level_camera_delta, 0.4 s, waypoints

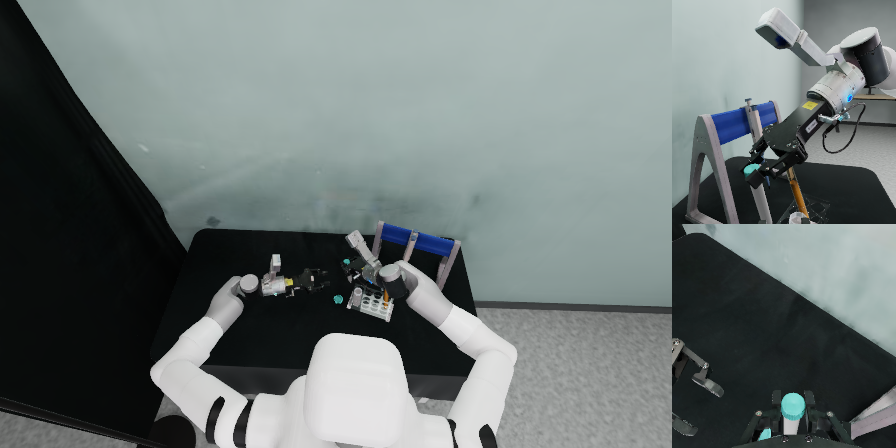R 52 988 627, -49 60 64, 78 -3 62, 21. L -27 1008 574, 98 5 20, 20 -3 -98, 33. Camera 1215, 1 78 63, 100 -1 0

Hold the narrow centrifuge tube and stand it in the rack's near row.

R491491486507481507479 L505500509500503497499
